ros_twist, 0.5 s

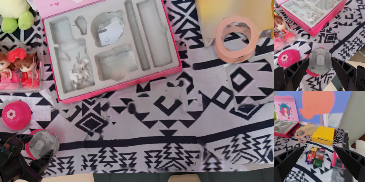R 262 -403 208, 75 33 -57, 39 -92 -2, 89. L 181 329 72, 38 -32 -87, -63 -77 1, 65. Camera 147 -18 904, 17 12 -98, -8 -99 -13

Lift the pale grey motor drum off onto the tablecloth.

right_twist: {linear: {x: 0.000, y: 0.000, z: 0.000}, angular: {x: 0.00, y: 0.00, z: 0.00}}
right_gripper: {position: 0.089}
left_twist: {linear: {x: 0.006, y: -0.052, z: 0.001}, angular: {x: 0.01, y: -0.01, z: -0.09}}
left_gripper: {position: 0.058}
